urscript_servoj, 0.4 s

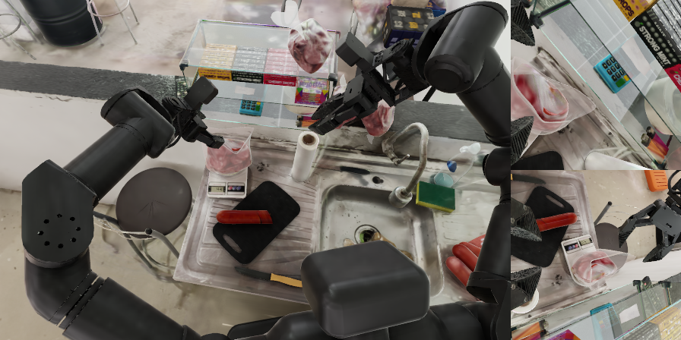R joints -106 -39 59 -91 -82 89 27, 490 -66 385, 20 57 -80, 88 -46 -10, 34. L joints -135 43 -135 -90 86 31 -25, 614 188 257, 45 -41 -79, -83 -52 -21, 82. Camera 36 147 977, 50 -7 -86, -15 -99 0
servoj([-1.8438, -0.6802, 1.0356, -1.5818, -1.4281, 1.5589, 0.4712]) # right
rq_move(164) # right
servoj([-2.3606, 0.7466, -2.3634, -1.5755, 1.5007, 0.5475, -0.4408]) # left
rq_move(35) # left

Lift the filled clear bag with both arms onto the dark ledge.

servoj([-1.7973, -0.3883, 1.1370, -1.3475, -1.3687, 1.4552, 0.4110]) # right
rq_move(167) # right
servoj([-2.2513, 0.5853, -2.4114, -1.1885, 1.1969, 0.2534, -1.0122]) # left
